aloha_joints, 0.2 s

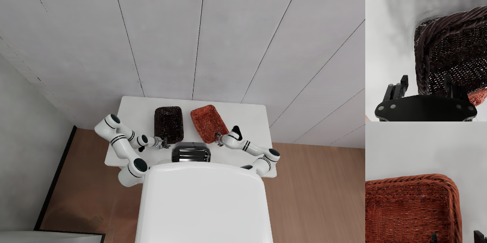R joints 33 84 47 106 37 -72 -48, 364 -197 81, 38 6 -92, -84 -38 -37, 59. L joints -63 -64 13 -111 17 25 -72, 327 148 90, 38 -40 -83, 92 11 38, 59. Camera -198 37 1333, 48 2 -87, 6 -100 2
[-1.099, -1.119, 0.226, -1.929, 0.295, 0.429, -1.249, 1.00, 0.569, 1.467, 0.822, 1.841, 0.652, -1.258, -0.840, 1.00]

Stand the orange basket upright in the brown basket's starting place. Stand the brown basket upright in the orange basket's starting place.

[-1.093, -1.169, 0.220, -1.879, 0.290, 0.423, -1.253, 1.00, 0.567, 1.492, 0.807, 1.793, 0.638, -1.223, -0.854, 1.00]
